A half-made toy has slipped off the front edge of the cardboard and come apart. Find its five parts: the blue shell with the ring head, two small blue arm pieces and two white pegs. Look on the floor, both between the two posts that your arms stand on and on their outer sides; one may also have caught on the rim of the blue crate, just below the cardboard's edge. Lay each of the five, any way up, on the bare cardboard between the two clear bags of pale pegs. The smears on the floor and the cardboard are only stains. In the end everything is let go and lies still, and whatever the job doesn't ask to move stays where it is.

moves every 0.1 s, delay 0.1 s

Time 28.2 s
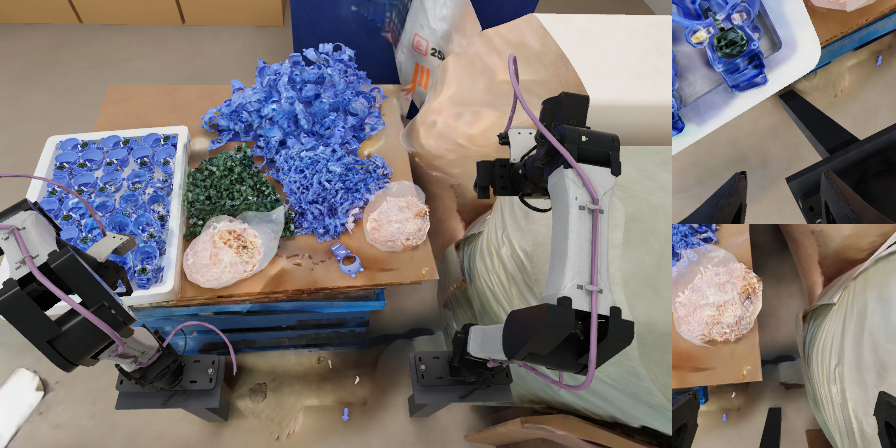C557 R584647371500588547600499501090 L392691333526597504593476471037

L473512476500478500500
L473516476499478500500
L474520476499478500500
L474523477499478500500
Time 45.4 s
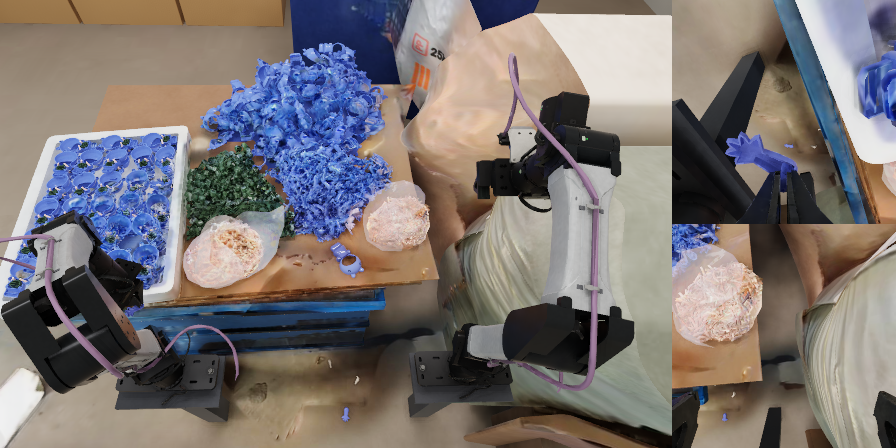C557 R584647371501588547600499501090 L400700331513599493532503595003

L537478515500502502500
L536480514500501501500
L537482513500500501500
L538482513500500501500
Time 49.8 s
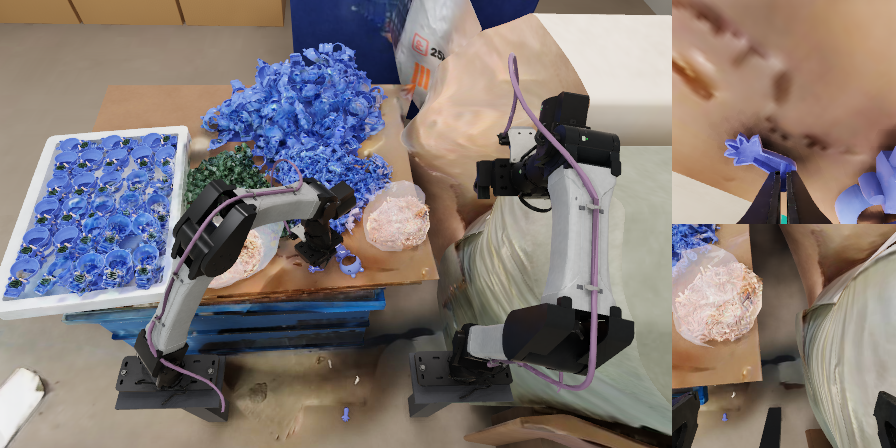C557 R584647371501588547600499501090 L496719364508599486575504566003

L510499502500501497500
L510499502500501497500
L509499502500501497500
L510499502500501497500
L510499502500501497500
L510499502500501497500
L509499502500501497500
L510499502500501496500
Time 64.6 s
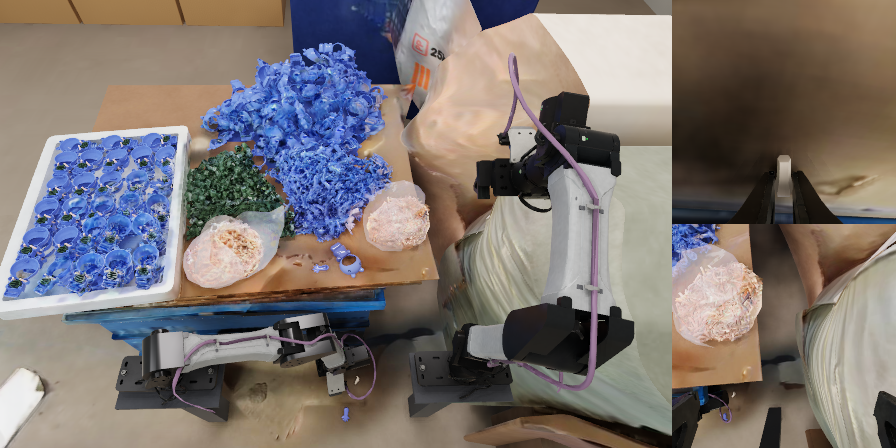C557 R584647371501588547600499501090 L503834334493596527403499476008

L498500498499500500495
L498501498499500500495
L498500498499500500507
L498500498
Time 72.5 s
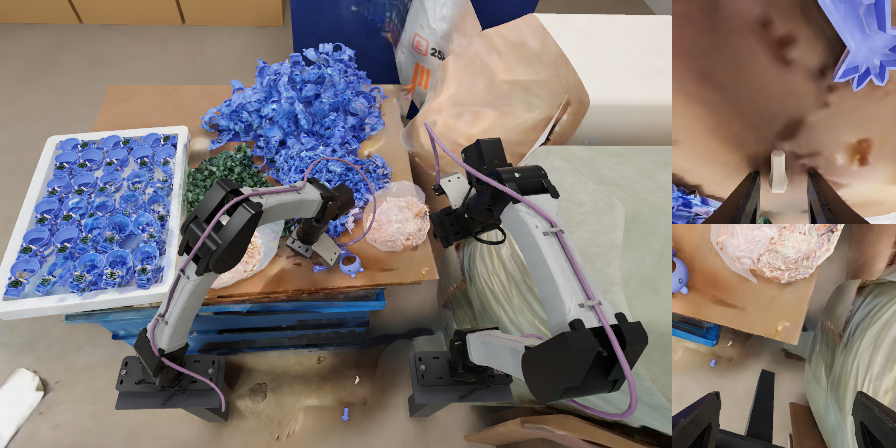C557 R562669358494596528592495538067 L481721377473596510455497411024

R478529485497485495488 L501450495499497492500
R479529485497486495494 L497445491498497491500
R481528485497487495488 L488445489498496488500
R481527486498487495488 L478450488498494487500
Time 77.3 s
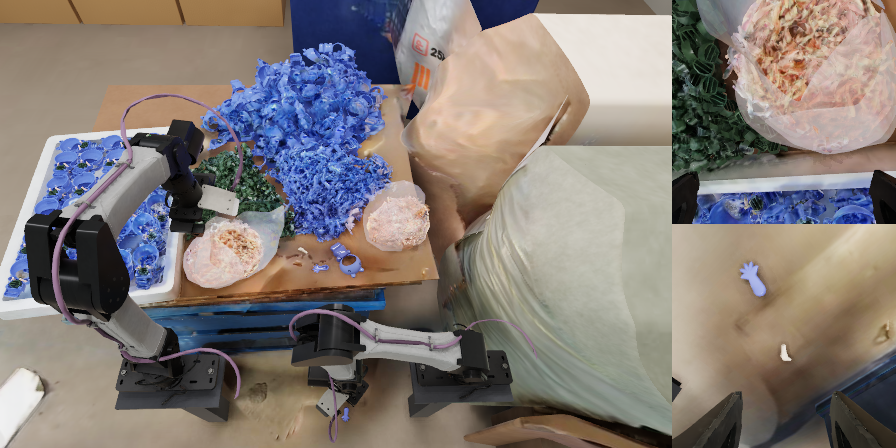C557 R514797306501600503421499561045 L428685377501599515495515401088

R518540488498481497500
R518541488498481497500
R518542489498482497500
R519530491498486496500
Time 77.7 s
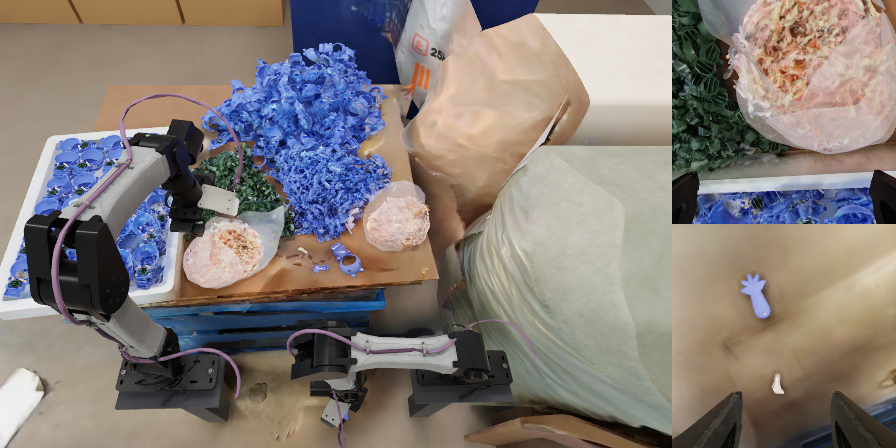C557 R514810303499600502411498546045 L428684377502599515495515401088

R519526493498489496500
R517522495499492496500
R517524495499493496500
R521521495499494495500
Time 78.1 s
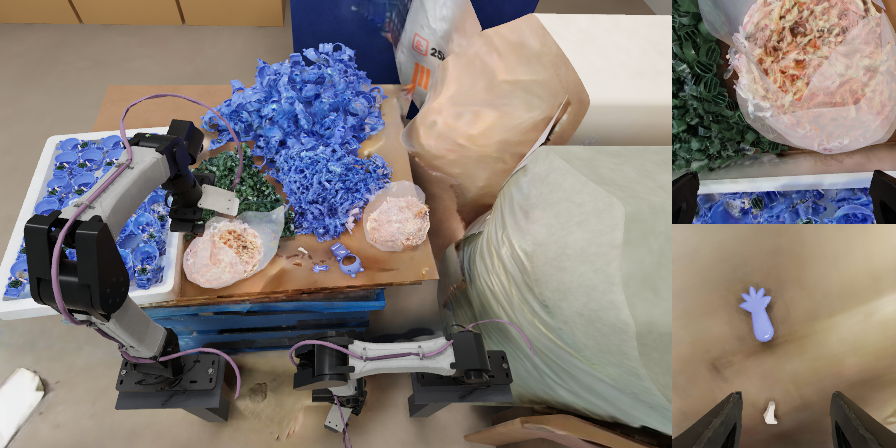C557 R514818301497600502407497538045 L428684377502599515495515401088

R522518496499495495500
R521515497499495495500
R520512497499496495500
R516507497499497495500
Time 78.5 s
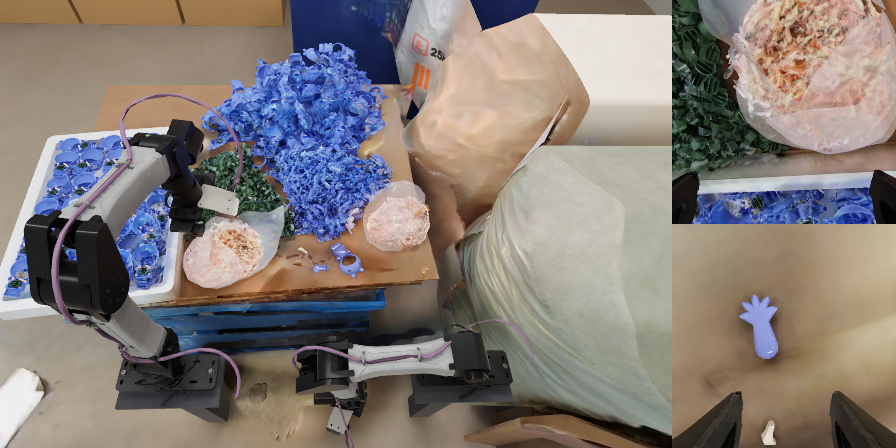C557 R515823301497600502406496534045 L428684377502599515495515401088

R514503496499498496500
R512501496499498496500
R511501497499498496500
R512501497499498496500
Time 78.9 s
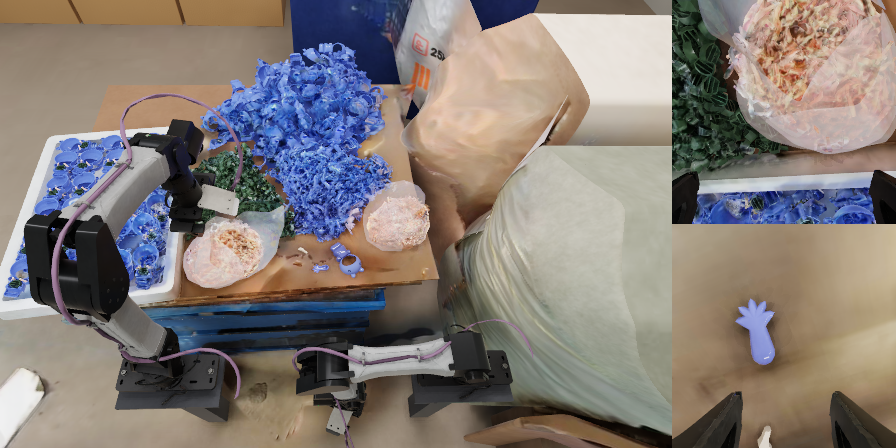C557 R514824300496600502406496533045 L428684377502599515495515401088

R512501497499498496500
R512501497499498496500
R512501497499498496500
R512501497499498496500
R512501498499499496500
R512501499499499496500
R511501500499500496500
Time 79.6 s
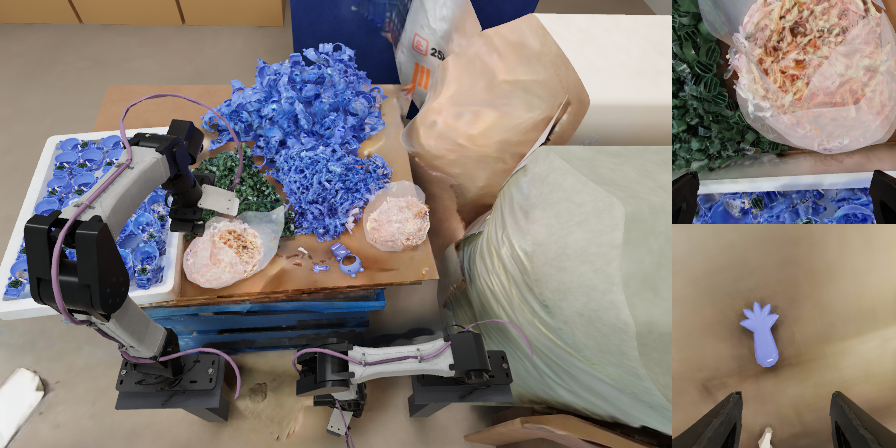C557 R515824300497600501405496532045 L428684377502599515495515401088

R510500500500500497500
R509500500
R508500500
R508500500
R508500501
R508500501
R508500501
R508501501
R508500501
R508500501
R508500501
R507500501
R507500501
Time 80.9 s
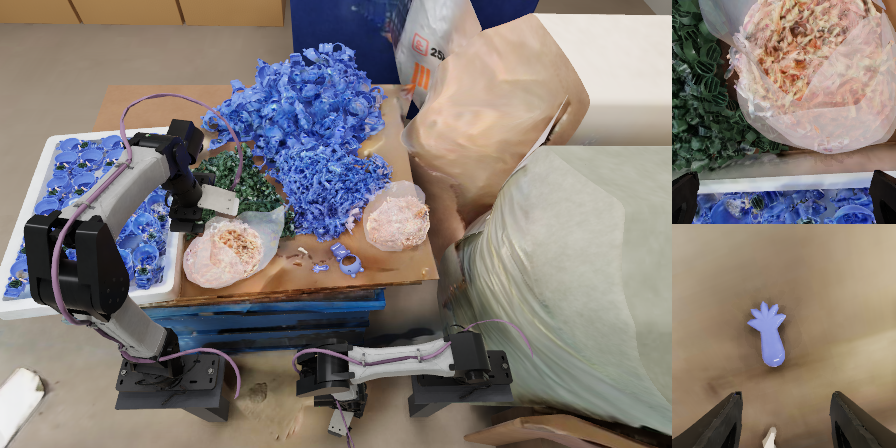C557 R516824300498600501405498531045 L428684377502599515495515401088

R506501501
R505501501
R505501501
R505501501
R505501501
R505501501
R505501501
R505501501
R504501501
R504501501
R504501501
R503501501
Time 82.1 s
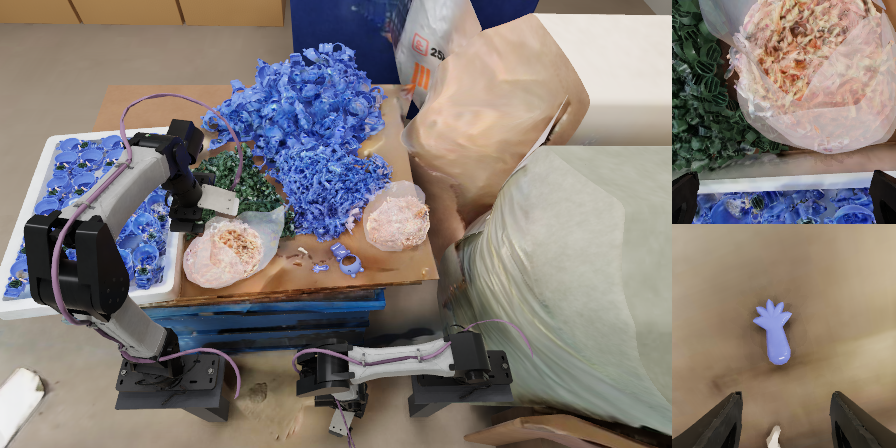C557 R517824300499600501405499531045 L428684377502599515495515401088

R503501500
R503501500
R503501501
R503501501
R503501500
R503501500
R503501501
R502507498
R501513495
R500512495
R499512494
R497510495
R496512495500502500500
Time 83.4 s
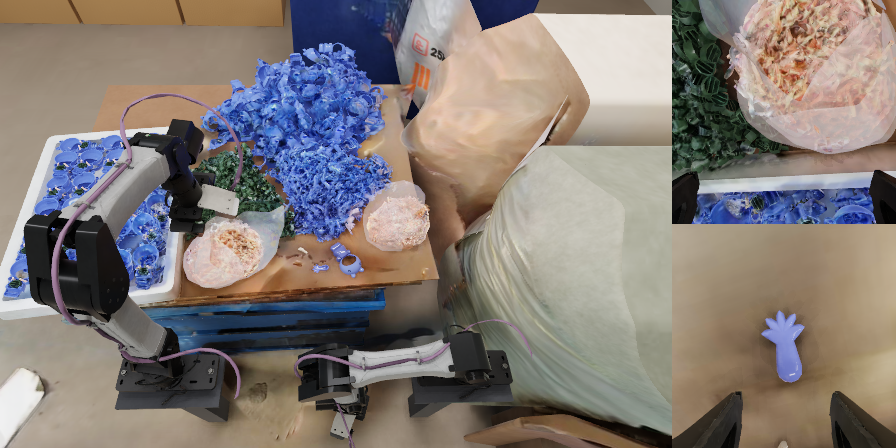C557 R517827298500600501405499531045 L428684377502599515495515401088

R497510496
R499509497
R499509498
R499510499
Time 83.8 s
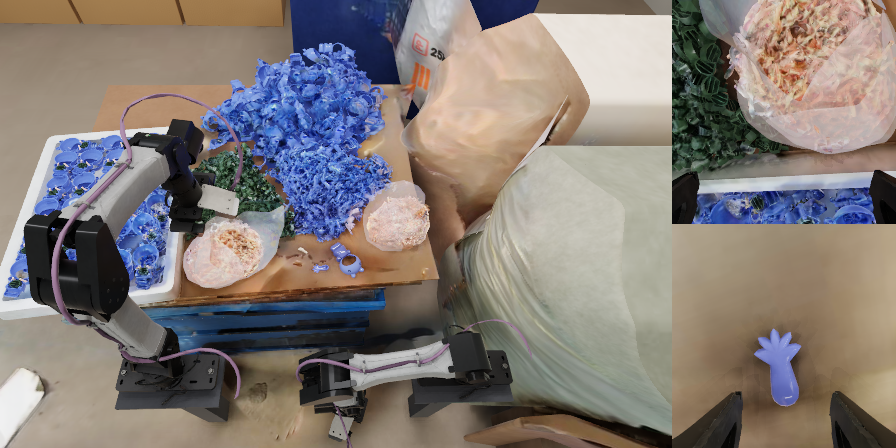C557 R517830297500600501405499532045 L428684377502599515495515401088

R499510499
R499507499
R499504499
R498501499
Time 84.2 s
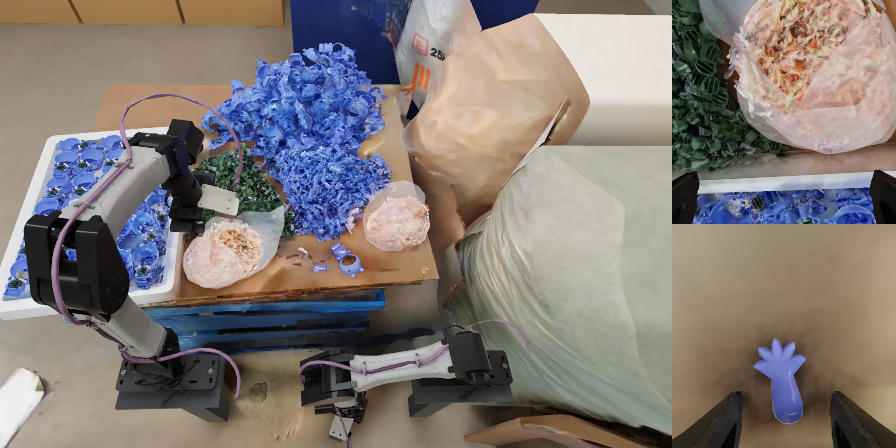C557 R517833297500600501405500532045 L428684377502599515495515401088

R497501499
R497501499
R497501499
R497501499
R497501499
R497501499
R498501499
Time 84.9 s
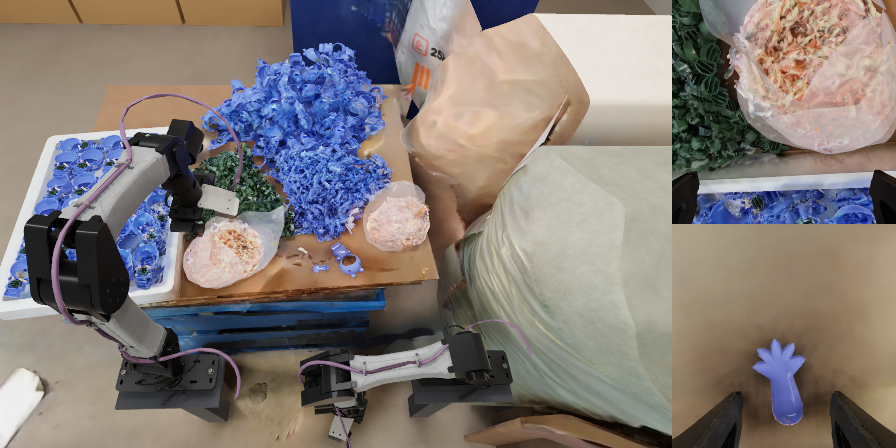C557 R517833297500600501405500532045 L428684377502599515495515401088

hold
hold
hold
R501500500500500500495
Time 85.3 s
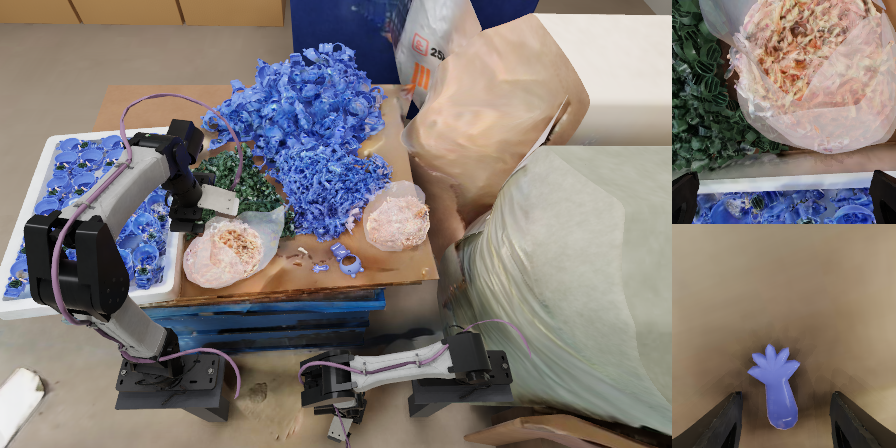C557 R516833297500600501405499532045 L428684377502599515495515401088

R500500500500500500495
R500500500500500501494
R500500500500500500494
R500500500500500501494
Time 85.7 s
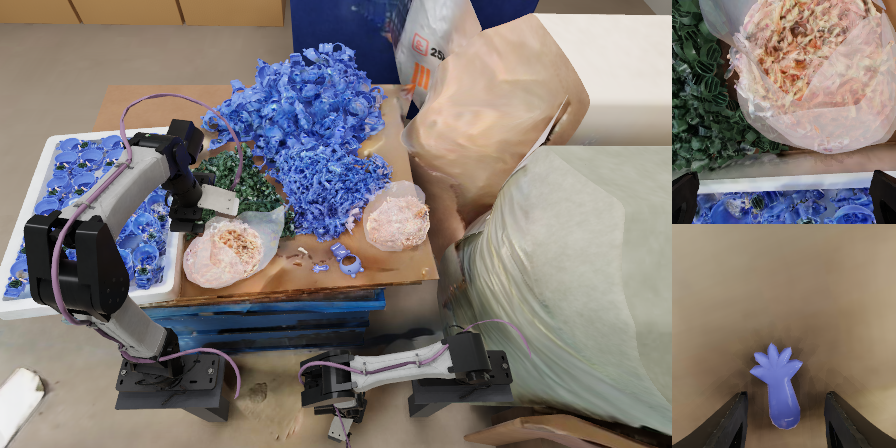C557 R516833297500600501405500533038 L428684377502599515495515401088

R500500500500500501494
R499500500500500501494
R499499500500500501494
R499499500500500501494
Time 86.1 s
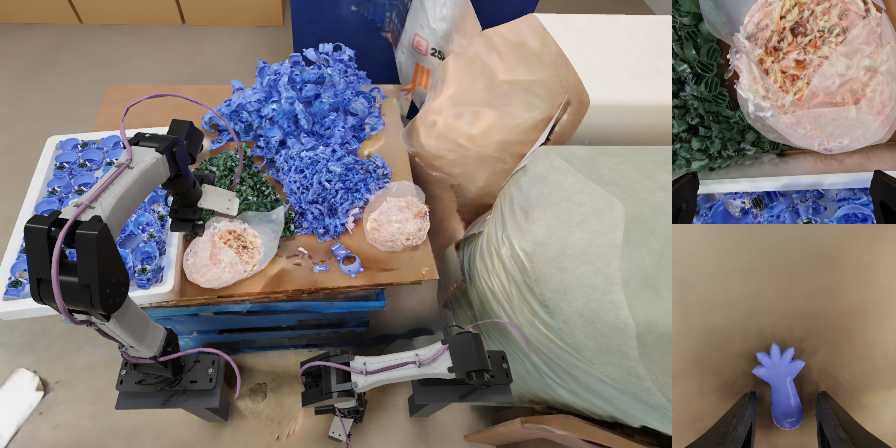C557 R517833297500600501405500533029 L428684377502599515495515401088

R499499500500500501494
R499499500500500501494
R499499500500500501494
R499499500500500501494
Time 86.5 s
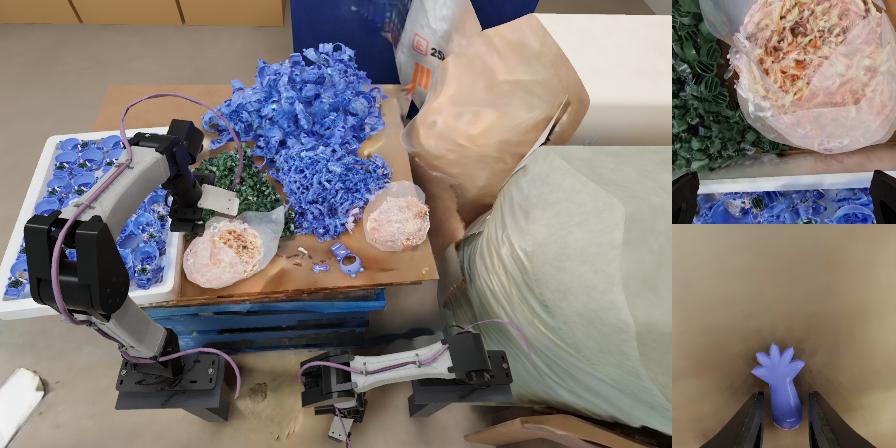C557 R517833297500600501406500533021 L428684377502599515495515401088

R499499500500500500494
R499500500500500500494
R498500500500500500494
R498500500500500500495
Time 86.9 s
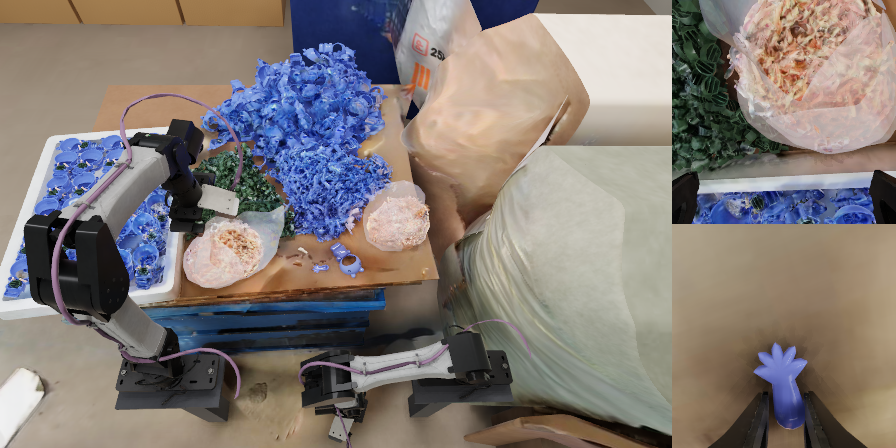C557 R517833297500600501406499533017 L428684377502599515495515401088

R498500500500500500507
hold
hold
hold
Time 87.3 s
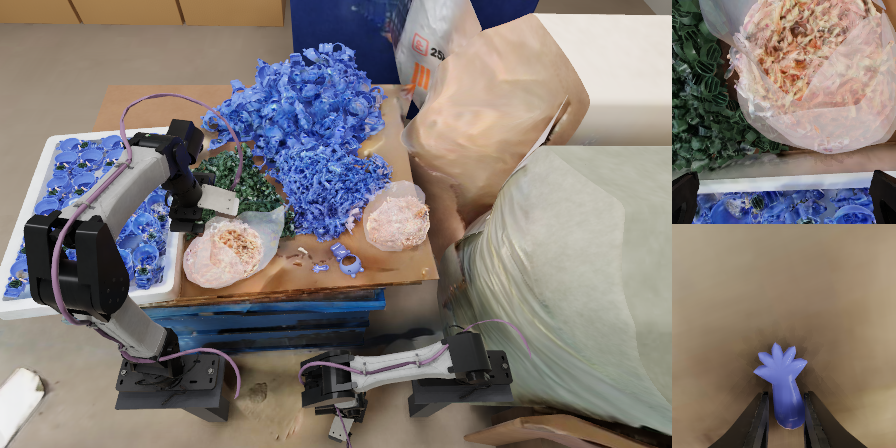C557 R517833297500600501406499533017 L428684377502599515495515401088

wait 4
R497486501
R495472502
R489452505500502500500
R474438507500504502500
R462431510500505503500
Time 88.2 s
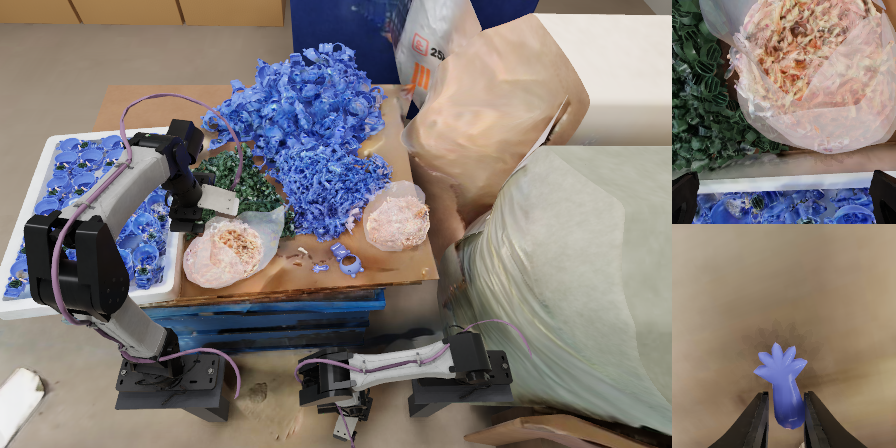C557 R520825298505600501406504533017 L428684377502599515495515401088

R460429513500506504500
R469429516500507501500
R481430518500507499500
R488431518500507497500
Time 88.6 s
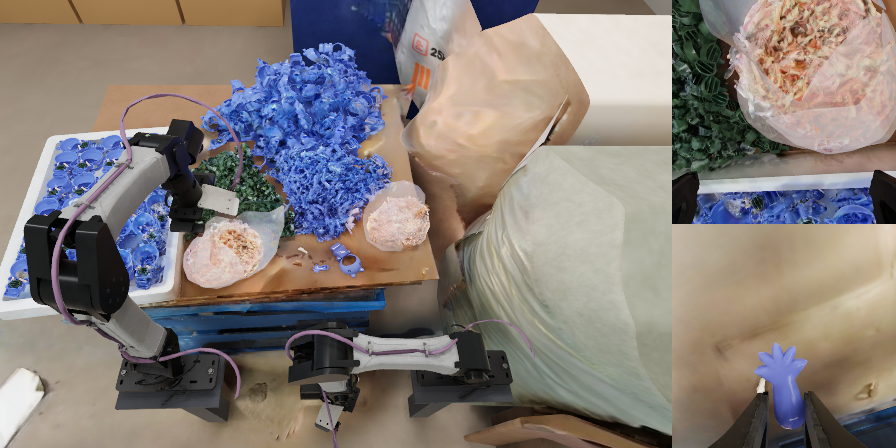C557 R508803301501600501408500540017 L428684377502599515495515401088

R489430518500506497500
R489430518500506497500
R488429519500506497500
R491429520500507497500
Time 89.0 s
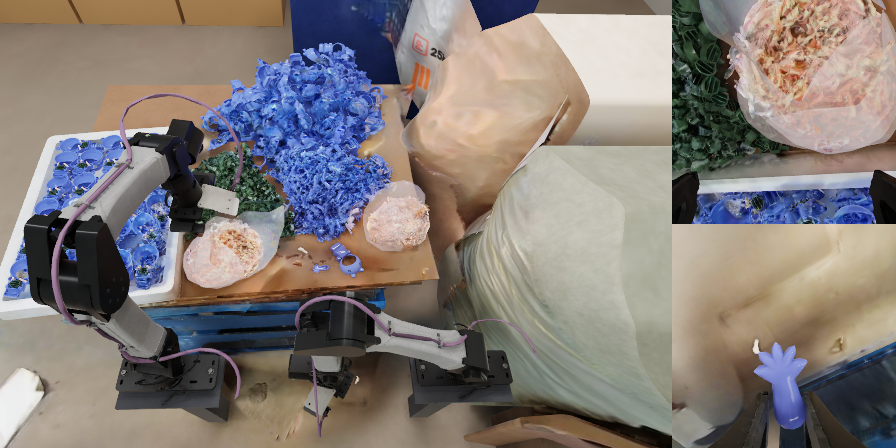C557 R503781307502600501412501548017 L428684377502599515495515401088

R496429520500507496500
R497429520500507496500
R499429521500507496500
R500430524500507496500
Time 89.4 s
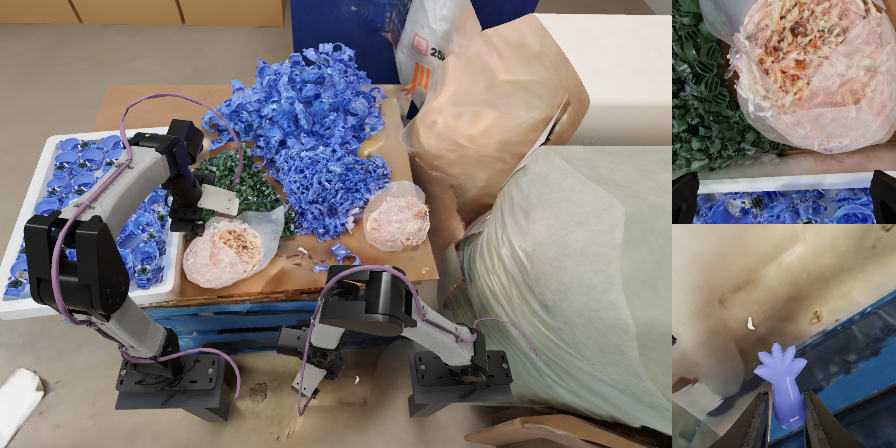C557 R498759314502600501416501555017 L428684377502599515495515401088

R497430527500507498500
R495431532500508499500
R495432535500507500500
R495436540500507500500
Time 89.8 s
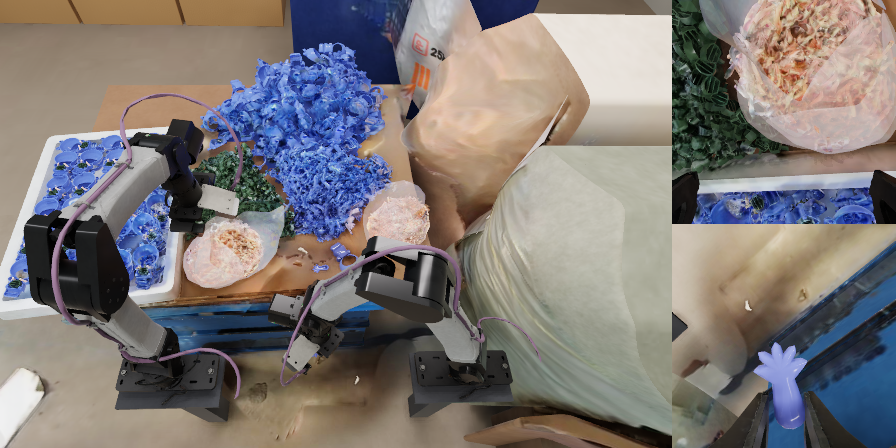C557 R495738323501600501422501563017 L428684377502599515495515401088

R495439542500507500500
R496443547500507501500
R496445550500507502500
R500454548500506502500
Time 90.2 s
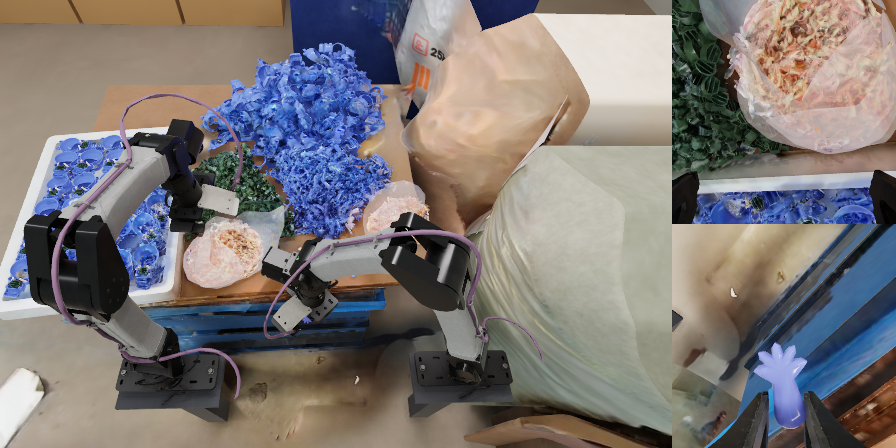C557 R491721338500600501430499571017 L428684377502599515495515401088

R501461543500505502500
R503470537500504501500
R503480524
R504489526499503499500
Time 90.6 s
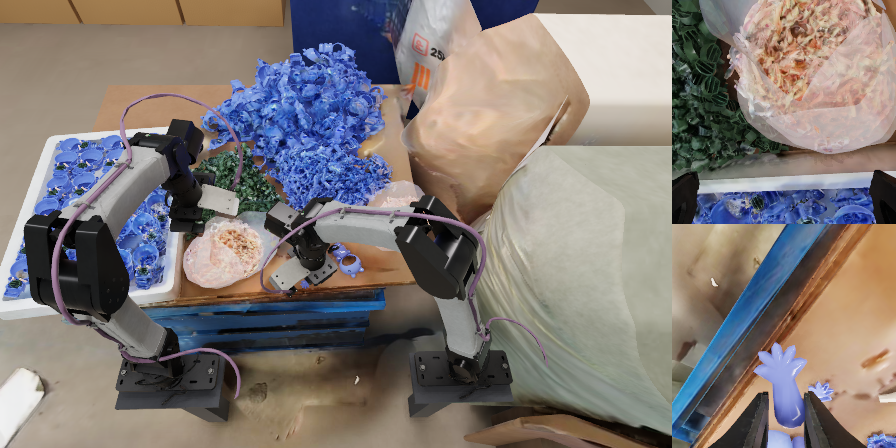C557 R491709353496600503436495577017 L428684377502599515495515401088

R506495532498504498500
R506495540498506499500
R505495533499504500500
R506504529499504499500
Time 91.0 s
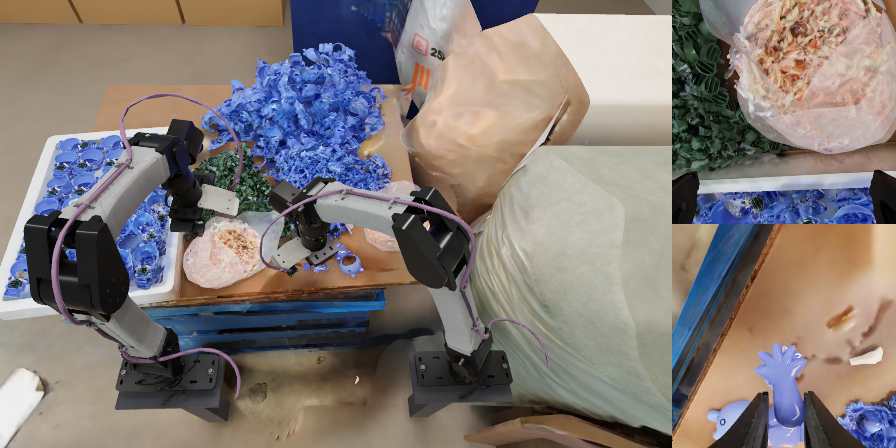C557 R492707364498600502442497581017 L428684377502599515495515401088

R507514524498504498500
R505520524498504498500
R505518523499503499500
R503514519
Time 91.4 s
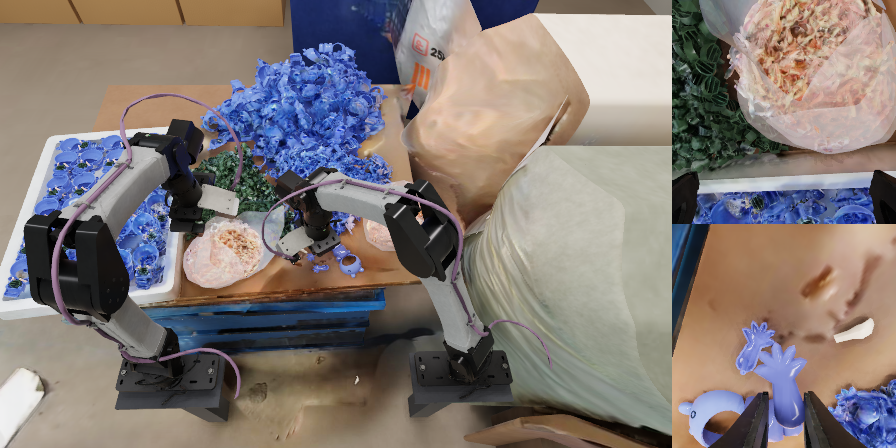C557 R495712371501600500446501584017 L428684377502599515495515401088

R499511514502501502500
R496511510
R497512508
R499514506501500500500
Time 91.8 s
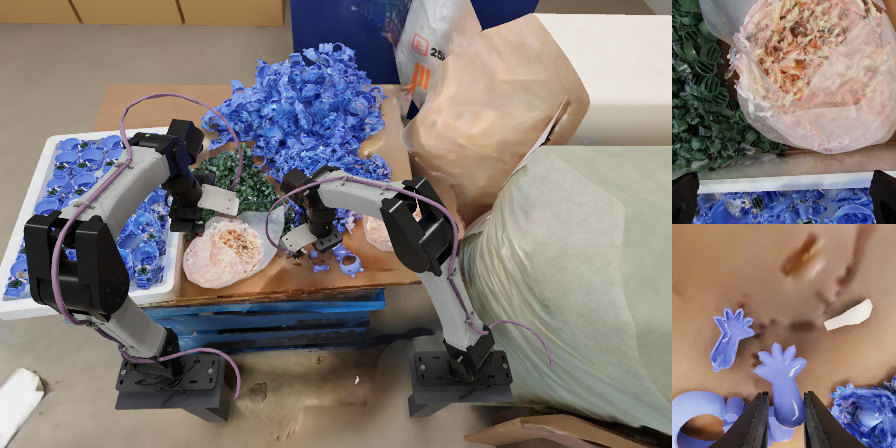C557 R496715375501600500449500586017 L428684377502599515495515401088

R501515505
R501515504
R501513505
R501510504
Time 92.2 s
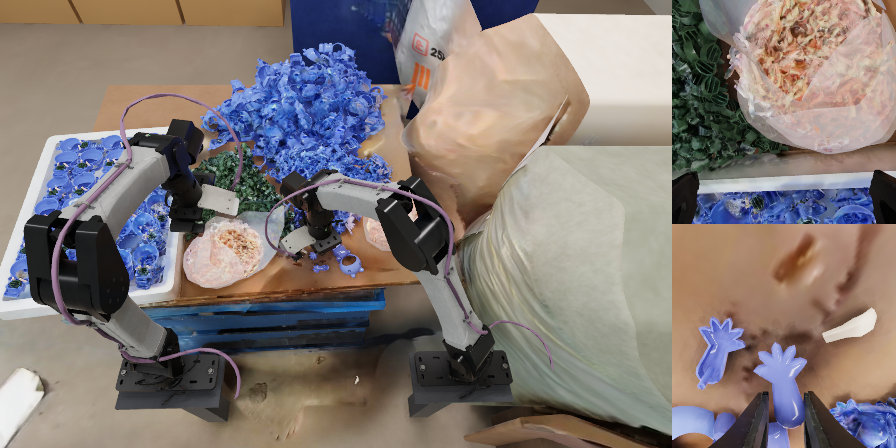C557 R495719375501600500449501586017 L428684377502599515495515401088

R502508504
R502507503
R502506503
R502506503
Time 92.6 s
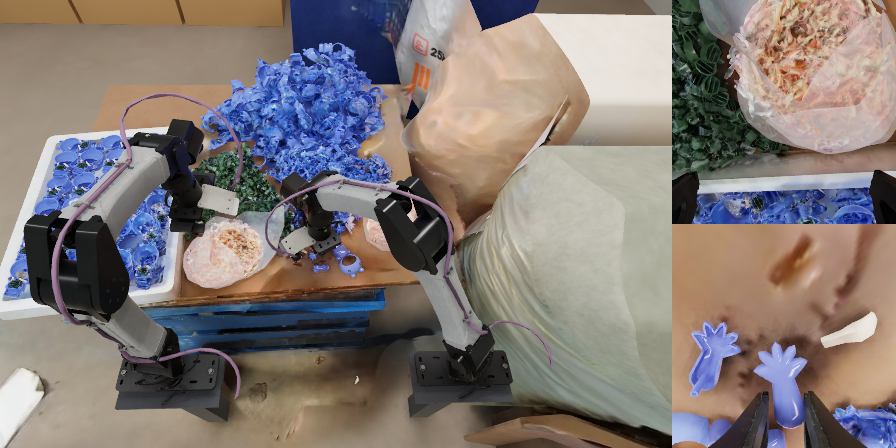C557 R495719375501600500449500586017 L428684377502599515495515401088

R502506502
R502506502
R502505502
R503505502
R503505502
R503505502
R503505502
R502505502
R502504502
R501503503
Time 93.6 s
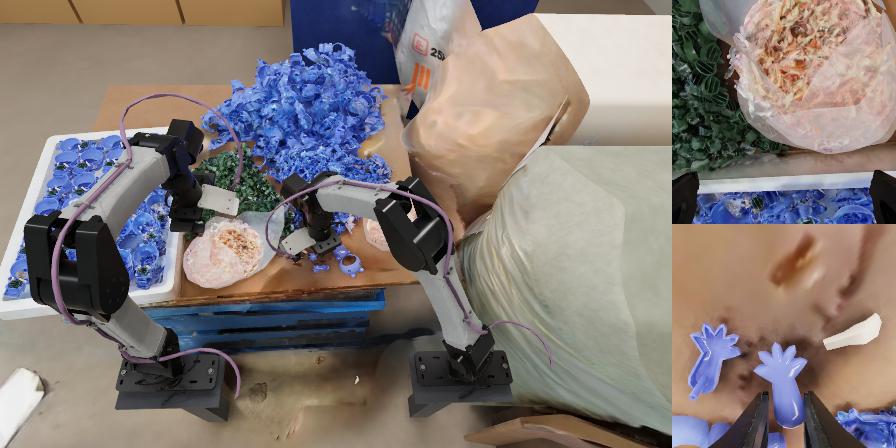C557 R495720375501600500448500586017 L428684377502599515495515401088

R501503502
R501502502
R501502502
R502502502
R502502502
R502502502
R502502502
R501501502
R501501502
R501501502
R501501502
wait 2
R500500501500500500515
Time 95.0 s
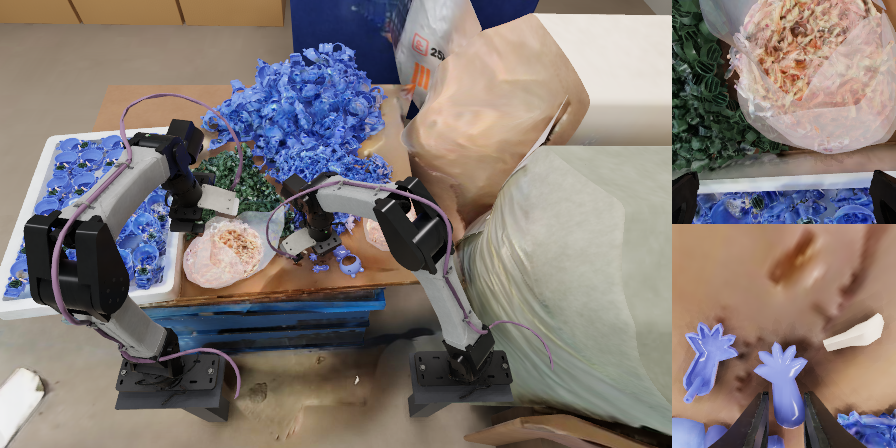C557 R495721375501600500448500585017 L428684377502599515495515401088

R500500501500500500515
R500500501500500500510
hold
hold
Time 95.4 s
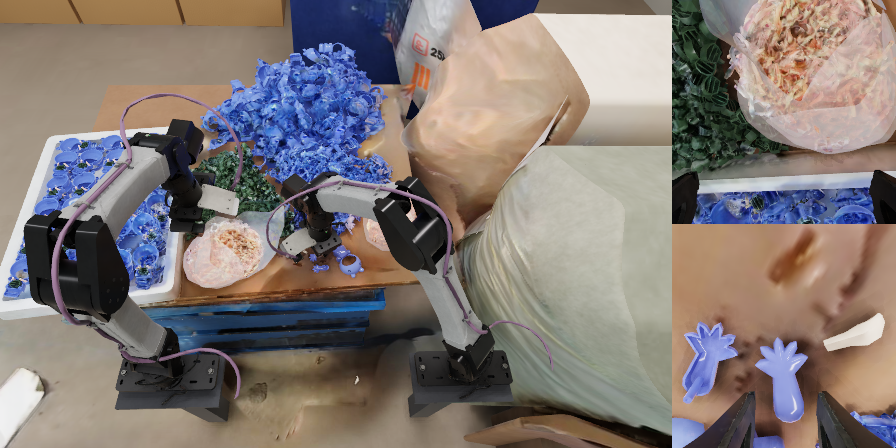C557 R496721375501600500448500585031 L428684377502599515495515401088

hold
R500487497
R499474492500499500500
R500468479500497500500
R499462470502495501500
R498459464503494502500
R499467457503493502500
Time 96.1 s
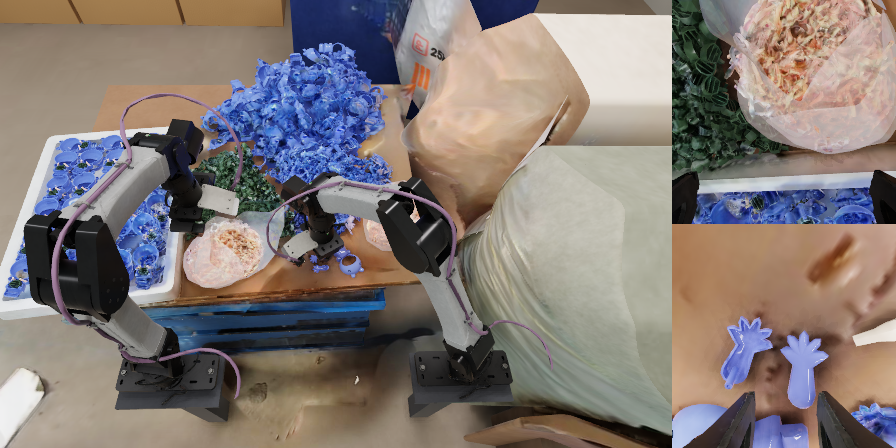C557 R497717370503600499445503584031 L428684377502599515495515401088

R502479456502494502500
R505489454502494501500
R501490470502497502500
R498493473503497504500
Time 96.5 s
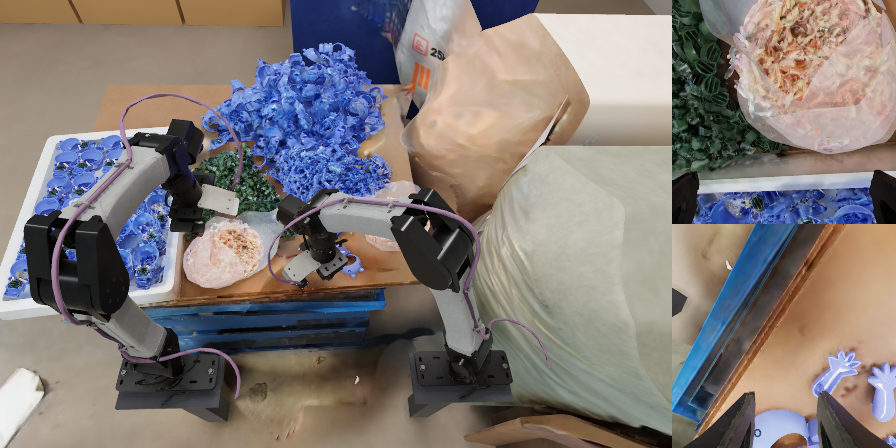C557 R499714355506600498438505578031 L428684377502599515495515401088

R497497473504496505500
R502501463504495504500
R497497472504496504500
R495501475504497505500
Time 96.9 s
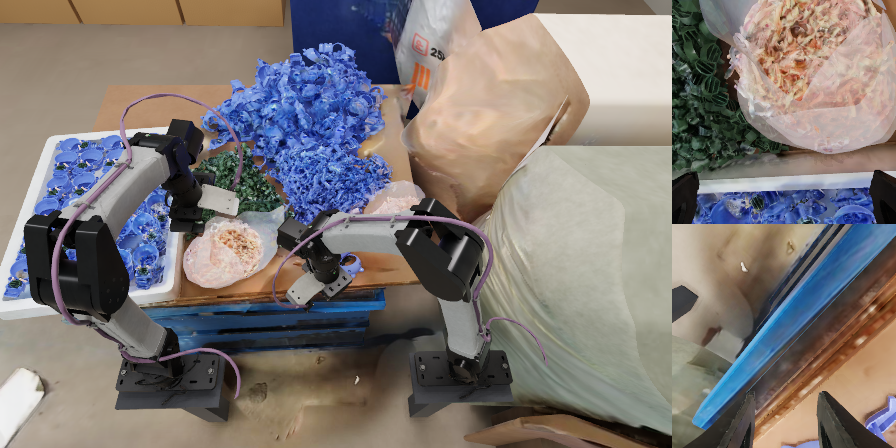C557 R501717344507600498433506574031 L428684377502599515495515401088

R495505477504497505500
R501512470503496504500
R498506477502497504500
R496508480503497505500
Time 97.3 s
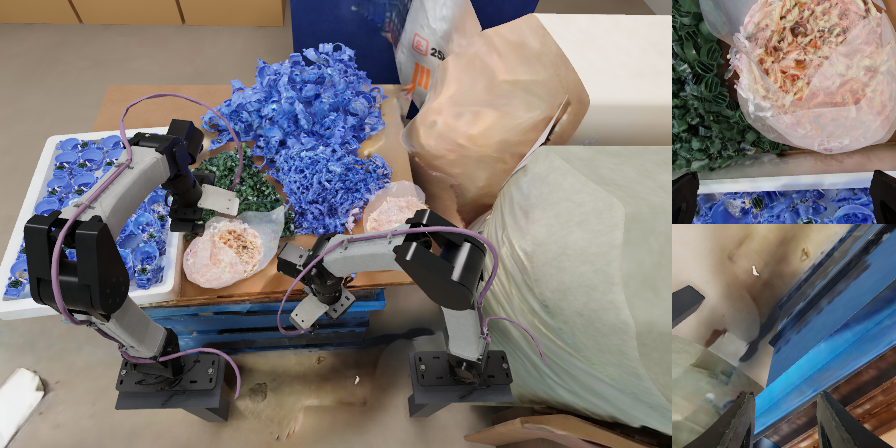C557 R503722335509600499429507570031 L428684377502599515495515401088

R494512482503497506500
R499521476503496505500
R497514481502497505500
R495518485502497505500
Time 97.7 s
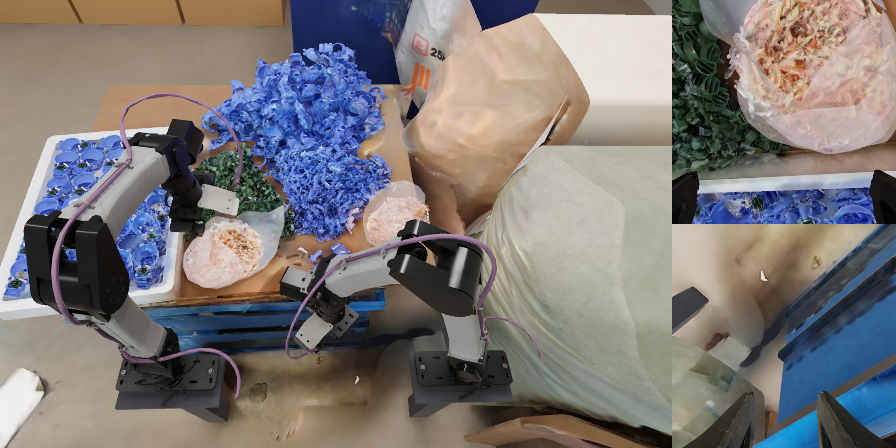C557 R505729328509600501425506566031 L428684377502599515495515401088

R495525488502497504500
R500535484502496503500
R501528486501497501500
R499527489502497503500
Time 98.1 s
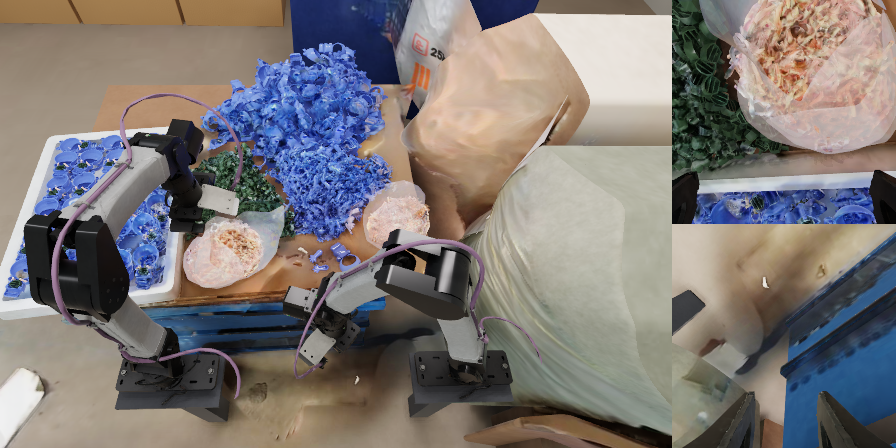C557 R507738323509600502422506562031 L428684377502599515495515401088

R495529493502498504500
R500538491502497503500
R501529493501497502500
R499529495501497503500
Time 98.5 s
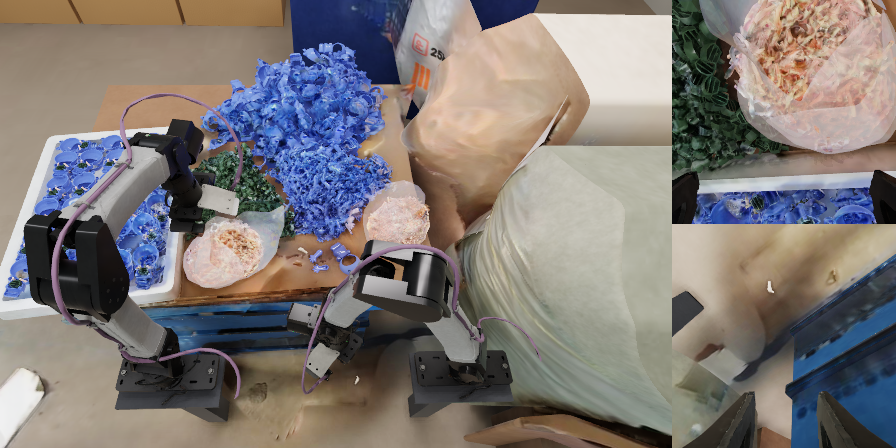C557 R509748320510599502420507559031 L428684377502599515495515401088

R496530497502497505500
R499538496502495504500
R501529495501496503500
R500528497501495504500
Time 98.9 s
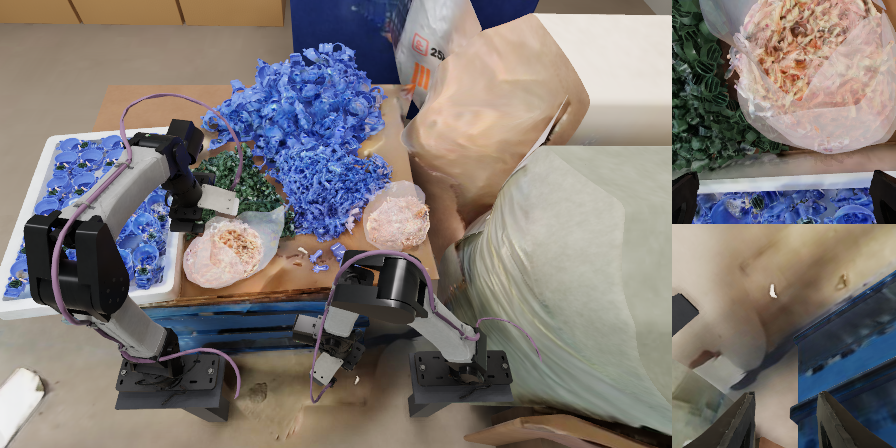C557 R512760318510599503418507557031 L428684377502599515495515401088

R497530499502495505500
R501539498502495504500
R501529498501496502500
R498528499502495504500
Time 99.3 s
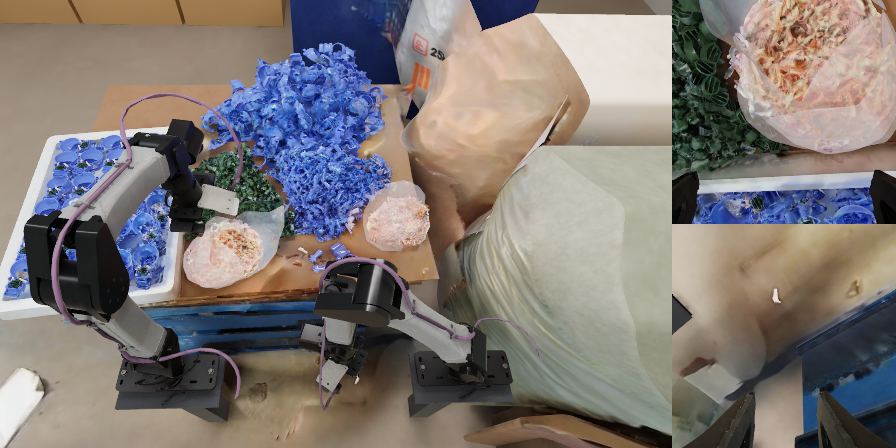C557 R515771317511599503416507555031 L428684377502599515495515401088

R494529501502495506500
R496538501502494505500
R499528500501495503500
R498528501502495504500
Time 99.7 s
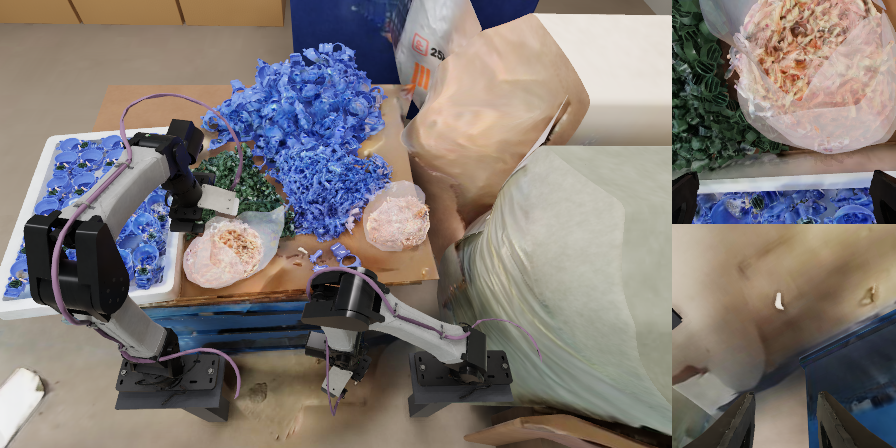C557 R518782317510599504414507551031 L428684377502599515495515401088

R495530502502495505500
R499539502502495504500
R501529501501496503500
R501527502502496504500
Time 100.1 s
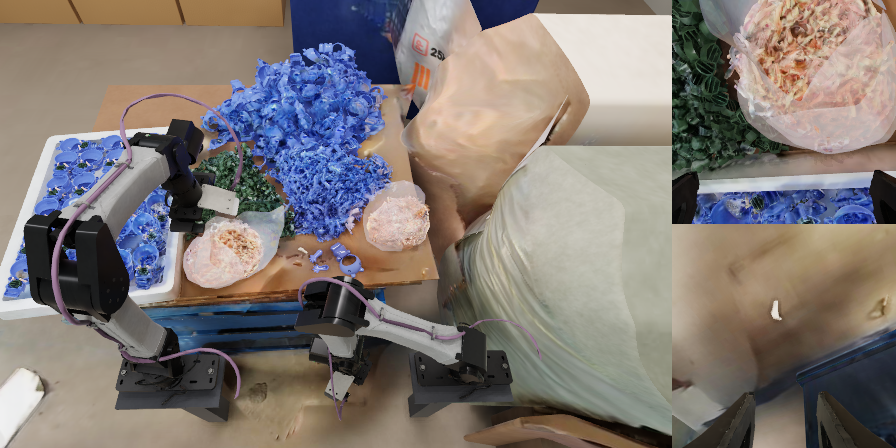C557 R519793317508600505412505548031 L428684377502599515495515401088

R499530503502496504500
R500539503502496504500
R502528502501497503500
R503527502501497503500
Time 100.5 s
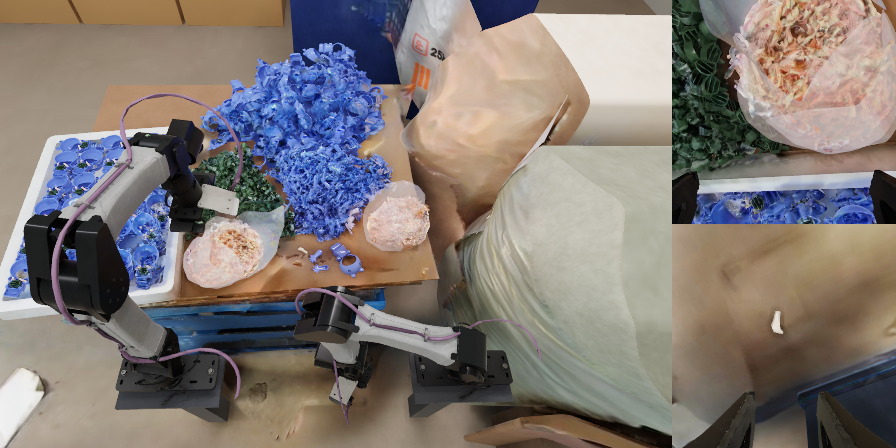C557 R521804317507600506410503544031 L428684377502599515495515401088

R500528503502497503500
R499532503502497504500
R504527502501497502500
R503521502501498501500
